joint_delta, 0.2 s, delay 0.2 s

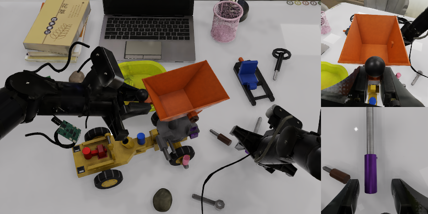R joints 0 97 -47 22 17 20, 349 -255 26, 40 13 -91, -49 -81 -33, 42. L joints -23 104 -77 -66 48 86, 369 -3 210, 30 -81 -50, -94 -34 0, 14. Camera 6 -37 726, 56 -1 -83, -1 -100 0

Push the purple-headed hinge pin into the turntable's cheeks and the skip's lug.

R503508491497491502458 L500500500500500500486
